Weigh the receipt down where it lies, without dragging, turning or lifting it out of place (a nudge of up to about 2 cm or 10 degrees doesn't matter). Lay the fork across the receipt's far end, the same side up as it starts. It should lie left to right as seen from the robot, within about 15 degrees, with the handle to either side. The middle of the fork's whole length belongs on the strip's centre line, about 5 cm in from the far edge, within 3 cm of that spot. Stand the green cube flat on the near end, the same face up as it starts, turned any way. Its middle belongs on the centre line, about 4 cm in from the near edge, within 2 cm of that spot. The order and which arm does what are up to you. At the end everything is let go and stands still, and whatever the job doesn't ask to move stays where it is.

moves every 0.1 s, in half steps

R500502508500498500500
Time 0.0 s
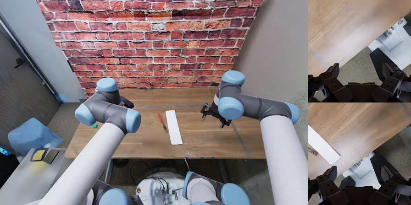C545 R573652359499600500578501437085 L449654355498600496576499435085

R494504532500490500500
R485512567500478500500
R471524609500464500500
R452544653500452500500
R424568691500438500500
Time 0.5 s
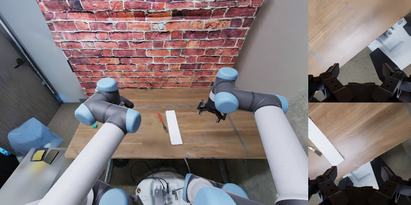C545 R570654371499600500585501448085 L449654355498600496576499435085

R391598721500428500500
R405584676500442500500
R375612684500438500500
R344640682501432499500
R370618643500446500500
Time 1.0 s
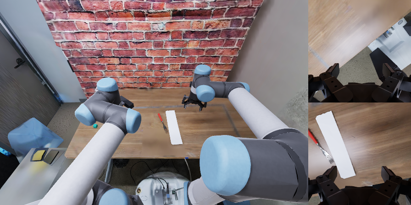C545 R554668400499600500598501478085 L449654355498600496576499435085

R337648645501440499500
R313674635499436499500
R345646603499448499500
R325668595499446499500
R317678578500446500500
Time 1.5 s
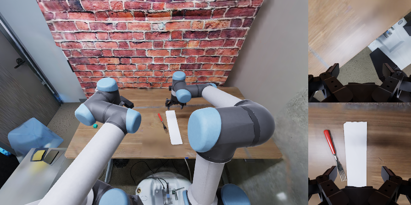C545 R529691419500600500600500508085 L449654355498600496576499435085

R355644554500458500500
R353646543500458500500
R370634528500464500500
R393612518500470500500
R423580510500478500500
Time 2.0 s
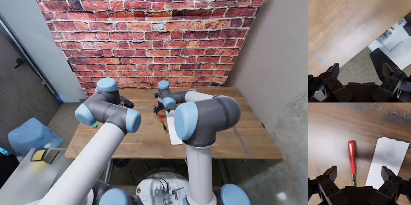C545 R508711426500600500596500528085 L449654355498600496576499435085

R453552504499486499500
R474528501499492499500
R489516499
R496510498
R499508499
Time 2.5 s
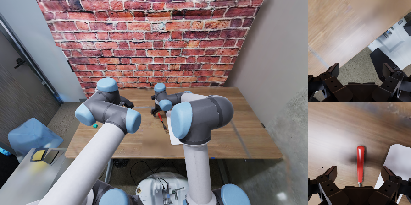C545 R504716427500600500595500533085 L449654355498600496576499435085

R499506499
hold
hold
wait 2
L498502507
L493510531501494499500
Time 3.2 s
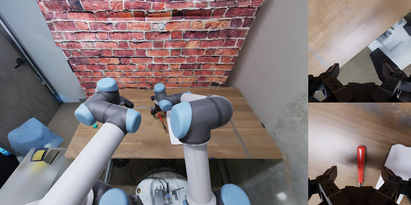C545 R504716426500600500594500533085 L449654355498600496576499435085

L484524566504486496500
L467542607507478493500
L444564647512470489500
L412588681516462488500
L374614701518456487500
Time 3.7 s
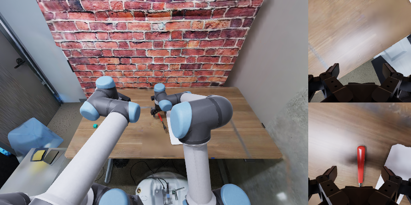C545 R504716426500600500594500533085 L443662371501600500583499445085

L390594660515466489500
L358614659516462491500
L324634652519460491500
L353610618516468494500
L319634613519464494500
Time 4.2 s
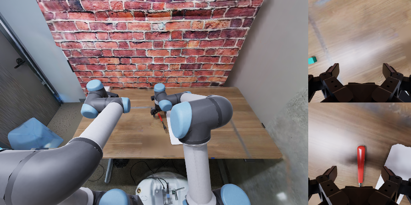C545 R504716426500600500594500533085 L422679395505599510593499463085

L292650597519462494500
L330622571514470495500
L310636557516468497500
L305642540517470498500
L302644524516470499500
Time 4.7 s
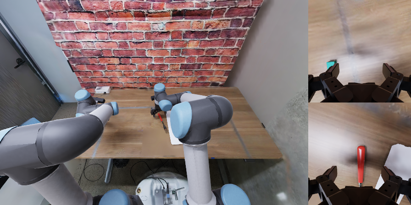C545 R504716426500600500594500533085 L394699406505598519598499479085

L319634511516472499500
L357606502511478501500
L404572497508486500500
L444542497504492499500
L472522498
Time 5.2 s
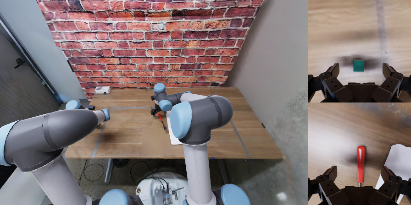C545 R504716427500600500594500533085 L374714407502597525599500489085

L486510499
L493504501
L497502503
hold
hold
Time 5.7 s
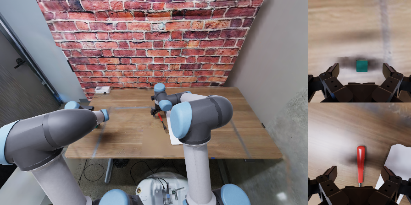C545 R504716426500600500594500533085 L373715407503597525599500490085

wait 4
R505506493 L503508497
R508512488 L503516497
R509520486 L504522496
R509526486500502500500 L504528496
R508526491 L503528495
R505526493 L502526496
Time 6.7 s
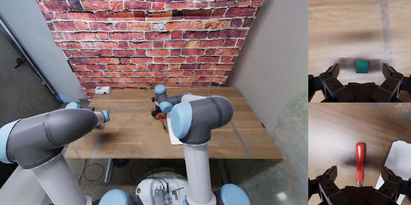C545 R505719425500600500595500532085 L373717407503597526599500490085

R503520497500502500460 L502520496500502500460
R501516499500500500460 L502514496500502500460
R501512499500500500460 L502510496500502500460
R501510499 L502508496
R501510499500500500460 L502506496499500501460
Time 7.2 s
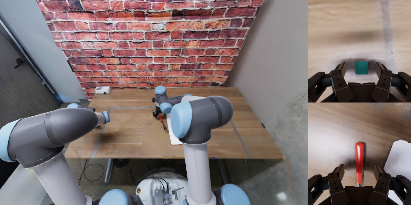C545 R505720425500600500595500532052 L373719407503597526599500489052

R501508499500500500460 L502504496499500501460
R500508497500500500460 L500502497499500501460
R499506499500500500460 L501500499500500500460
R499504499500500500465 L500500500500500500463
R500502500500500500478 L501498501500500500476
